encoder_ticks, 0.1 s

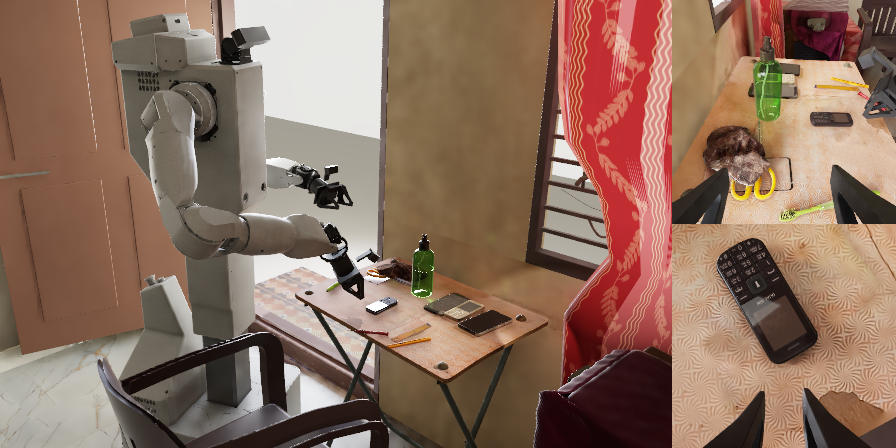R joints -51 -47 88 107 -91 -36 -40, 505 -64 62, 39 24 -89, 55 -84 1, 23. L joints -47 20 12 -137 17 16 20, 347 233 229, 87 -42 -27, -43 -90 1, 62. Camera 1027 -1642 889, -33 88 -34, 94 35 0
1469,1514,3053,3266,1014,1639,1597,23,1510,2276,2184,485,2244,2226,2278,62

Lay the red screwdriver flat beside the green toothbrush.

1479,1496,3030,3249,978,1669,1566,23,1510,2276,2184,485,2244,2226,2278,62
